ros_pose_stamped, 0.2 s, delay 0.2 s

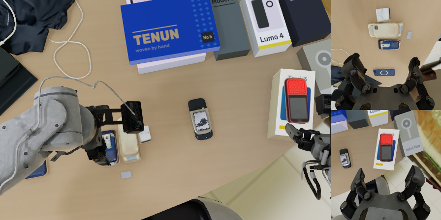R 316 -352 156, 65 -12 -75, -18 -98 0, 119. L 381 140 110, 1 -15 -99, -100 0 -1, 119. Camera 230 12 910, 23 -4 -97, -17 -99 0
right_pose: {position: {x: 0.3160, y: -0.3523, z: 0.1564}, orientation: {x: 0.931, y: -0.084, z: 0.353, w: 0.034}}
right_gripper: {position: 0.1190}
left_pose: {position: {x: 0.3809, y: 0.1397, z: 0.1105}, orientation: {x: 0.703, y: -0.707, z: 0.055, w: 0.050}}
left_gripper: {position: 0.1190}

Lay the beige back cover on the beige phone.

finished: true
